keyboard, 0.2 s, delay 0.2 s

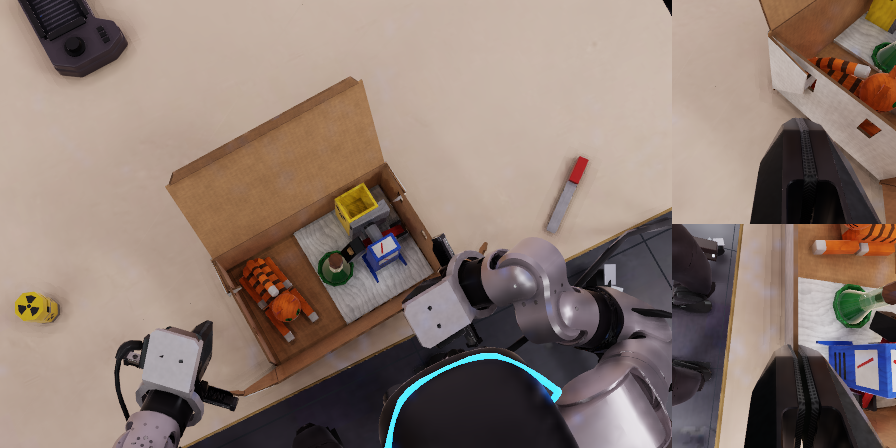R 87 845 95, -60 80 -10, -48 -25 84, 2. L -145 830 63, 23 59 78, 96 -2 -27, 0. Camera 918, 0 98 22, 100 0 0

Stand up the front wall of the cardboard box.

R> a2 w4 k4 e1 l2 x2
